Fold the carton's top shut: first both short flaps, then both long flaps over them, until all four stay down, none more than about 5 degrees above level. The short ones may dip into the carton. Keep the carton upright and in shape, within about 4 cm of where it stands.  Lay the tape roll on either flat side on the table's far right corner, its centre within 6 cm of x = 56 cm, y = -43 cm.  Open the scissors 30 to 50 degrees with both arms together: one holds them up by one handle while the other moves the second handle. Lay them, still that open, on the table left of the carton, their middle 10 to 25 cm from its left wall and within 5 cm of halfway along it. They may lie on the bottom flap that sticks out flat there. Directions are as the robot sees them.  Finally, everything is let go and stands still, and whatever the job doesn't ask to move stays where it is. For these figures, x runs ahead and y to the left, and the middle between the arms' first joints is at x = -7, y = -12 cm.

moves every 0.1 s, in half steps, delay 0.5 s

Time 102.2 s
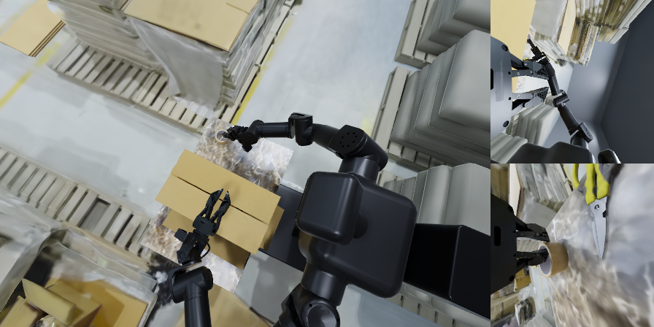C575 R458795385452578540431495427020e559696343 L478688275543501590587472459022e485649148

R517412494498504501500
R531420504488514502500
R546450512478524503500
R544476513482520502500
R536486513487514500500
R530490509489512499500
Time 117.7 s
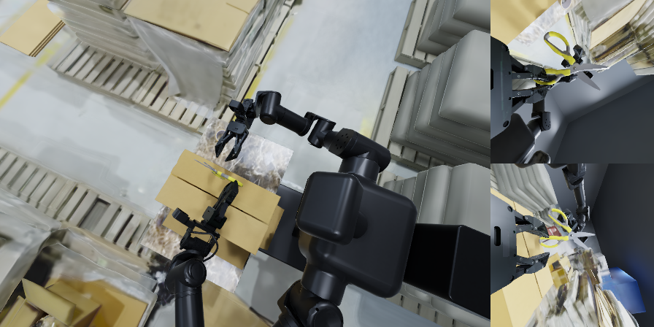C575 R471689306457503410413527542047e578701344 L488675282547501588546415476010e482641152

R503494509500500500507
hold
hold
hold
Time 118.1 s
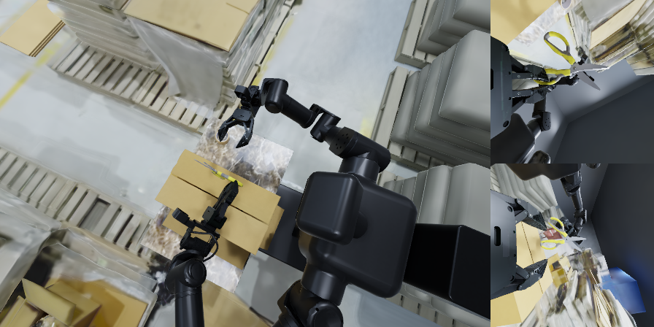C575 R476681316458504410413527542083e580697349 L488675282547501588546415476010e482641152

hold
hold
hold
hold
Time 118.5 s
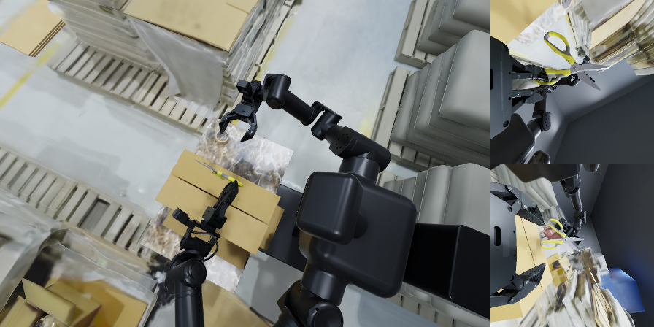C575 R477680319457504410413527542095e581696351 L488675282547501588546415476010e483640151

L487500475491496505491
L472502448484492508491
L458496436484490510491
L474494460492494507491
L471496463490492508491
L470502447482490508491
L458498436480488511491
L470494461490492508491
L471498463490492508491
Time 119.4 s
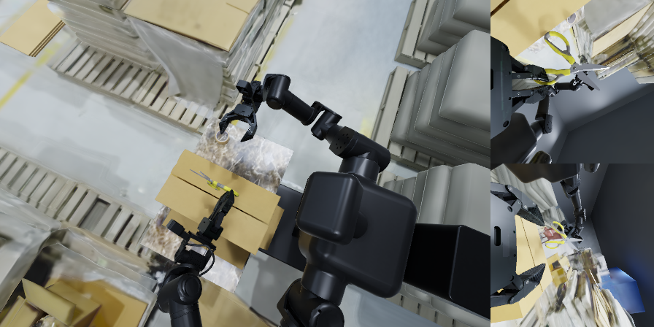C575 R477680319457504410413527542095e580696351 L484676273544511589550414486010e488639144

L470510447482490508491
L459506440480488511491
L463518445482490510491
L465534451482490508491
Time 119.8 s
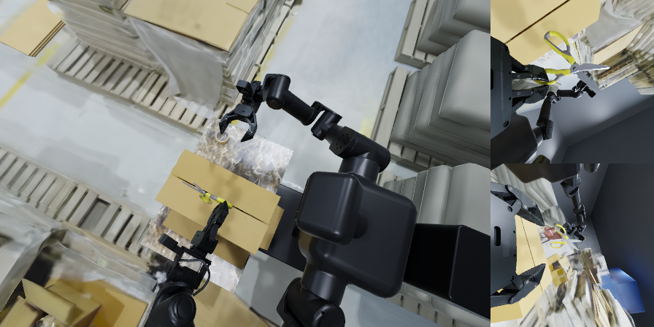C575 R477680319457504410413527542095e580696351 L479677263538523590554416499010e494638138

L469544451481488506491
L480526471489492504491
L480530473491494503491
L478546465485492505491
